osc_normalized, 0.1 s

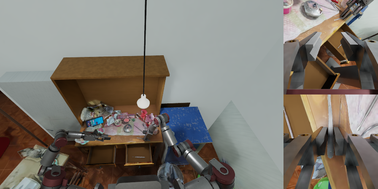R 445 -73 17, 7 23 -97, 96 -29 0, 12. L 408 245 160, 18 -76 -62, -70 -55 46, 35. Camera -90 -4 1200, 68 -4 -73, -5 -100 1

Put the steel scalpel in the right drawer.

[0.008, 0.003, 0.016, 0.003, -0.009, 0.000, 0.82, 0.000, 0.000, 0.000, 0.000, 0.000, 0.000, 0.12]
